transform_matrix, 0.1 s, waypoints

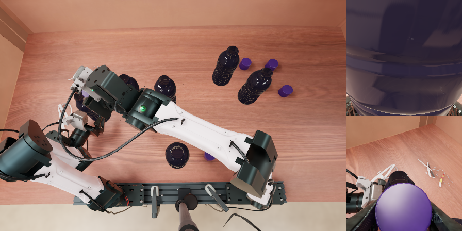R 298 270 277, 40 76 -51, 88 -47 0, 47. L 318 346 74, 92 -37 -14, -37 -93 1, 75. Camera 58 28 787, 31 1 -95, -2 -100 -2
right matrix: 0.240 0.883 0.403 0.298 0.455 -0.469 0.757 0.270 0.858 0.001 -0.514 0.277; gripper: 0.047
left matrix: 0.130 -0.372 0.919 0.318 -0.038 -0.928 -0.371 0.346 0.991 0.013 -0.135 0.074; gripper: 0.075

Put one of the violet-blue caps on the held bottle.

right matrix: 0.261 0.882 0.392 0.300 0.488 -0.471 0.735 0.276 0.833 -0.001 -0.554 0.253; gripper: 0.041
left matrix: 0.139 -0.372 0.918 0.318 -0.037 -0.928 -0.370 0.347 0.990 0.018 -0.142 0.074; gripper: 0.069
